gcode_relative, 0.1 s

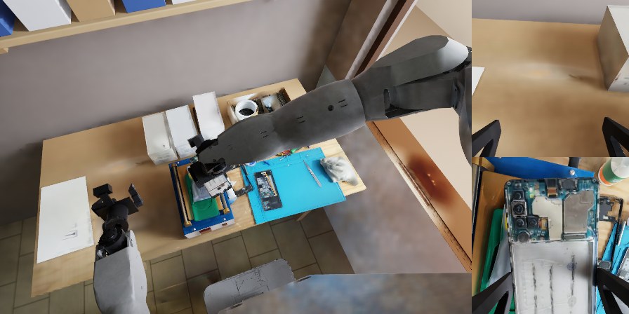R 487 28 190, 26 8 -96, 22 -97 -2, 73. L 547 339 121, 89 6 -44, 7 -100 0, 89. Base. Head -18 62. Camera 178 37 875, 43 -14 -89, -32 -95 -1

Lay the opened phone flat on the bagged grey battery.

T1 G91 G1 X-1.3 Y9.8 Z-5.4 A-0.1 B0.2 C-1.2 S60.6
T2 G91 G1 X0.8 Y0.1 Z1.7
